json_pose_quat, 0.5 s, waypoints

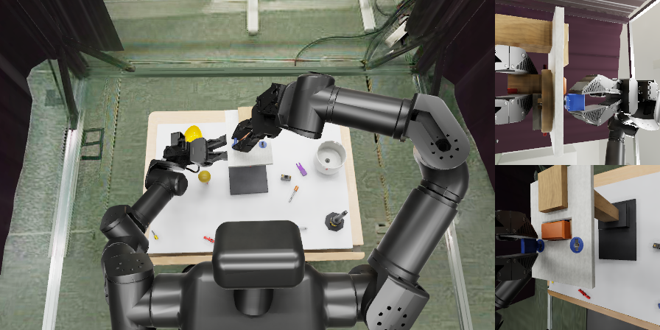R 416 27 367, -2 50 -86, -100 -4 0, 23. L 443 5 288, 4 -94 34, -100 -4 1, 28. Camera 3 16 1334, 34 -1 -94, -2 -100 1
{"right": {"position": [0.416, 0.027, 0.367], "rotation": [0.181, -0.697, 0.667, 0.189], "gripper": 0.023}, "left": {"position": [0.443, 0.005, 0.288], "rotation": [0.568, 0.416, -0.395, 0.591], "gripper": 0.028}}

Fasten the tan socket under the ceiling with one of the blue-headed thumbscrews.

{"right": {"position": [0.416, 0.025, 0.359], "rotation": [0.179, -0.696, 0.670, 0.187], "gripper": 0.010}, "left": {"rotation": [0.568, 0.416, -0.394, 0.591], "gripper": 0.014}}
